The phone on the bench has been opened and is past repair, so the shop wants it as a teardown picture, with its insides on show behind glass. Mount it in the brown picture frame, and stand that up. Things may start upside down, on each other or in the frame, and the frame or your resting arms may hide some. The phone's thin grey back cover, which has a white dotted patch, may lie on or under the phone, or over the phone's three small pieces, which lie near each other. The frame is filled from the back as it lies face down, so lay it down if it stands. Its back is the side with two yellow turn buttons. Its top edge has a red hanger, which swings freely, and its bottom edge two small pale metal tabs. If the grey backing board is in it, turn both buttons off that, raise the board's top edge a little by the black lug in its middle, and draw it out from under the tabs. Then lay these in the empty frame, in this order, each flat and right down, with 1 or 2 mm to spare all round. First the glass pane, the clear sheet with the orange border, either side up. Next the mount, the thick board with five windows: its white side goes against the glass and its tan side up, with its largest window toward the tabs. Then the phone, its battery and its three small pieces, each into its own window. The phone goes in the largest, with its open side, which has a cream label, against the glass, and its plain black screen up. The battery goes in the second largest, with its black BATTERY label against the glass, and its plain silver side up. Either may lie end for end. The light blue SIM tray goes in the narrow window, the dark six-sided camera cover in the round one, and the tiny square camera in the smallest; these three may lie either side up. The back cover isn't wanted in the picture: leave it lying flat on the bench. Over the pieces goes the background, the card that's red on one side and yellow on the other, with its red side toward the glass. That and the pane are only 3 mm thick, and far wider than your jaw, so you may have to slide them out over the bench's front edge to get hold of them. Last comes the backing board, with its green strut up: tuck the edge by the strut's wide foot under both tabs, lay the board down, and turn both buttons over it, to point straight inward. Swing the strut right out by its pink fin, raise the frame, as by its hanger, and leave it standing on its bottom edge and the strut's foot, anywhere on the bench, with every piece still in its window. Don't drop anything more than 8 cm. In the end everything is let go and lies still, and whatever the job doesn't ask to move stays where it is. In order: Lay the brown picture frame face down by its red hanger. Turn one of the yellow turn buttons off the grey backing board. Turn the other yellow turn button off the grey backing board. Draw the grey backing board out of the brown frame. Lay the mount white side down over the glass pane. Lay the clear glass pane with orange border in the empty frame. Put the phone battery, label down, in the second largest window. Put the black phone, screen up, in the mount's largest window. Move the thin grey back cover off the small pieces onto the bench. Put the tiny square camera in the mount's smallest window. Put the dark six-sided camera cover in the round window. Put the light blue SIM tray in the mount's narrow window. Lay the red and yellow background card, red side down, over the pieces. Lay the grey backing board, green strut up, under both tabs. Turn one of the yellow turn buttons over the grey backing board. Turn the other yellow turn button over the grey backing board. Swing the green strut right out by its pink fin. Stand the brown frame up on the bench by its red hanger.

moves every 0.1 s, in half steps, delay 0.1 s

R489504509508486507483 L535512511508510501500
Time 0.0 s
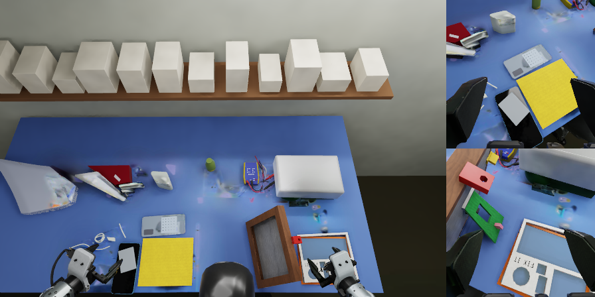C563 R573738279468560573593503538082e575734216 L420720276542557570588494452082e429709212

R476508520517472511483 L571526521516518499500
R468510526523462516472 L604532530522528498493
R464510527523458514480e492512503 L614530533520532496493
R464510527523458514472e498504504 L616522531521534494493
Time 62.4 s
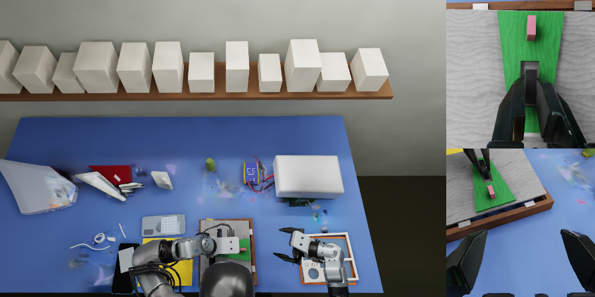C563 R544755289419551527532501595074e581731231 L504763285549587504503503400010e445724274

L490508495496498504500
L486508495494500504500
L484508495494500504500
L484508495
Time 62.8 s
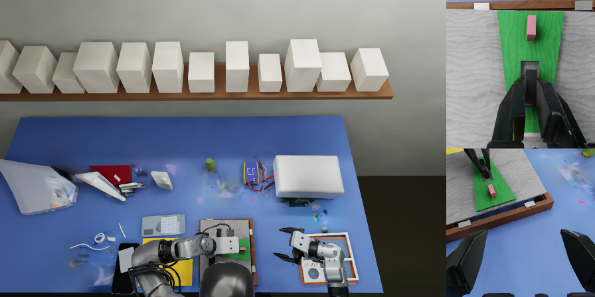C563 R544755289419551527532501595074e581731231 L503763285549587504503503400010e444723273

L488508495e490484497
L490508495e492486499
L493510491496498504500
L495510492494498504500
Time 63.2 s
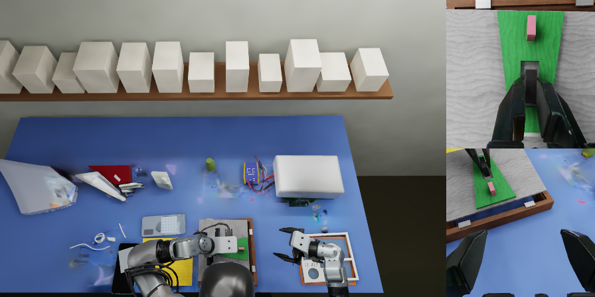C563 R544755289419551527532501595074e581731231 L502763285549587504503504400010e443721273

L492510493494498504500
L492510493494498504500
L492510493494498504500
L492510493494498504500
L492510493494498504500
L492510493494498504500
L492510493494498504500
L492510493494498504500
L492510493494498504500
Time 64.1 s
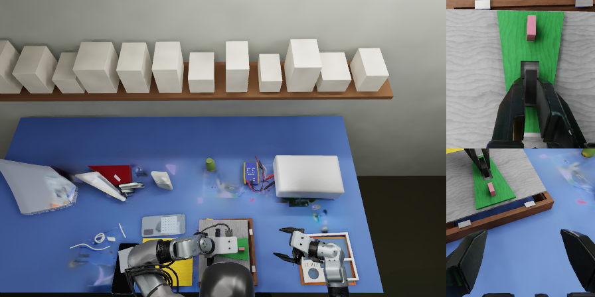C563 R544755289419551527532501595074e581731231 L502763285549587504503503400010e443722273

L492508495
L494506496
L496504498
L496502498
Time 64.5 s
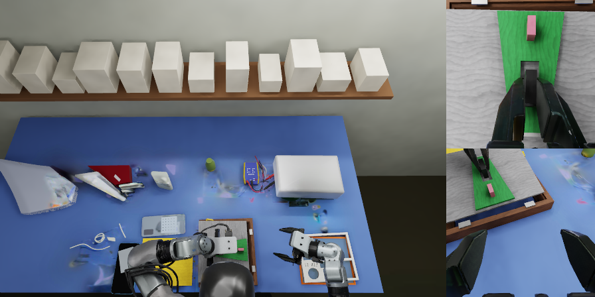C563 R544755289419551527532501595074e581731231 L502764285548588503504502400010e443722273

hold
hold
hold
hold
L498482500500500500490
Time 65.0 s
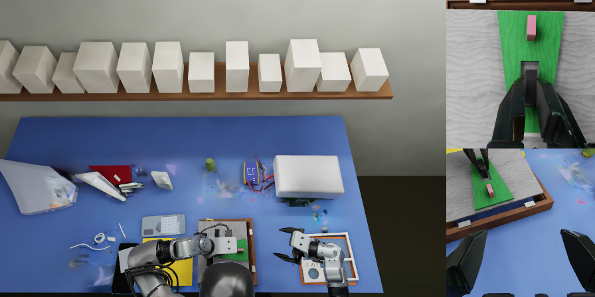C563 R544755289419551527532501595074e581731231 L501764285548588503504501400010e443721273

L500462500
L503448512502492500491
L502446524502482498491
L498466548500462496491e503470510
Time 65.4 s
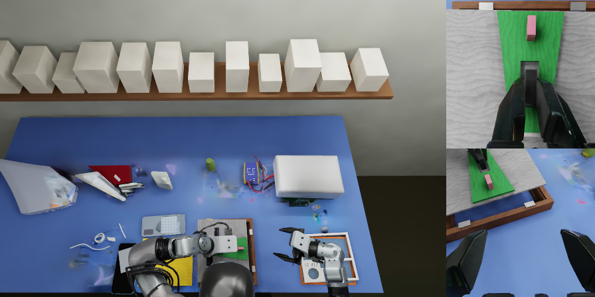C563 R544755289419551527532501595074e581731231 L502757286548588505507502400010e443719275

L489482569502444496491e494472504
L490496579500434494491
L492502578501432492491
L490500583503432492491
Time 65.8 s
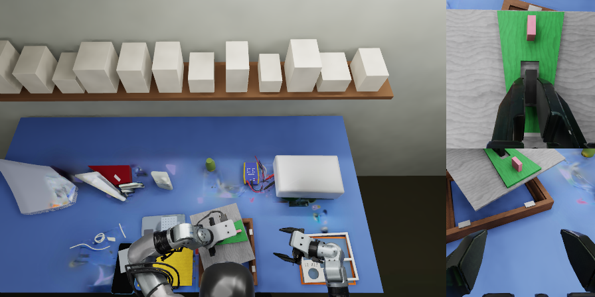C563 R544755289419551527532501595074e581731231 L500755298544587524541504409010e444717276

L490498583505432492491
L489498585505432492491
L489500589507434490491
L489496561505454492491
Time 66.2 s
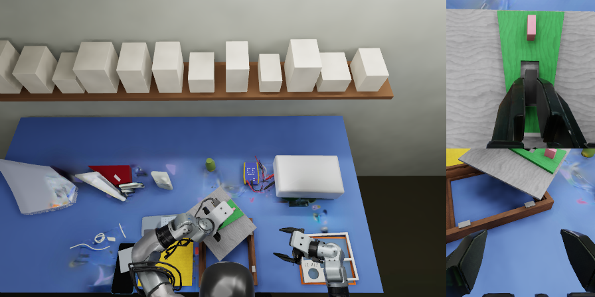C563 R544755289419551527532501595074e581731231 L499757311535584540572503431010e447720276

L489488537504476498491e530538502
L495488514502494500491e520524502
L497488508
L491490507
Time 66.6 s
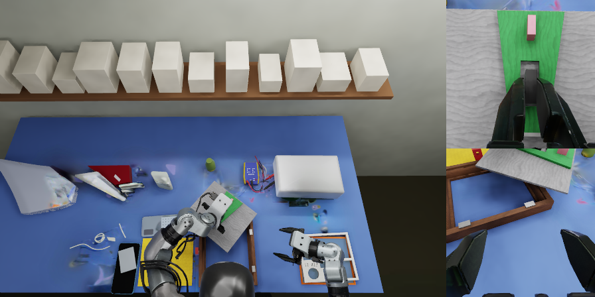C563 R544755289419551527532501595074e581731231 L498757316532584545579503439010e452727277

L500494502
L502496502
L504496502
L504496502
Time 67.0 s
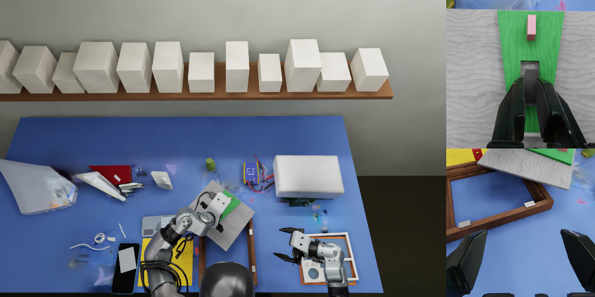C563 R544755289419551527532501595074e581731231 L497757316531584545579503439010e452727277

L502494502
L502494502
L502494502
L504494502
L504494502
L504496500
L500494530504476496491
L494492558506452494491
L490494579507434492491
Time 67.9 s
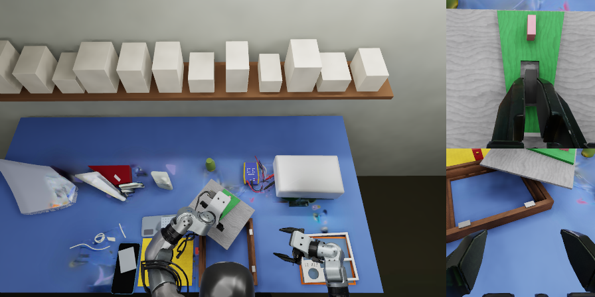C563 R544755289419551527532501595074e581731231 L497756319527583549586503448010e454727278

L485496585506430494491
L482502583506430496491e563510513
L480508579506430496491e567508511
L479522565506448498491
